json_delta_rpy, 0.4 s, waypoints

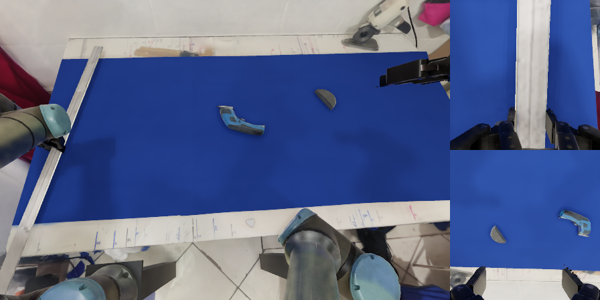R 374 -371 429, 50 0 -87, -3 100 -2, 88. L 451 546 45, 0 0 -100, 13 99 0, 38. Camera 92 22 760, 41 -7 -91, -8 -100 4

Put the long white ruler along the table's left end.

{"left": {"position": {"x": 8.5, "y": 12.4, "z": -5.7}, "rotation": {"roll": -0.2, "pitch": 0.0, "yaw": 3.4}, "grip": 0.00}}
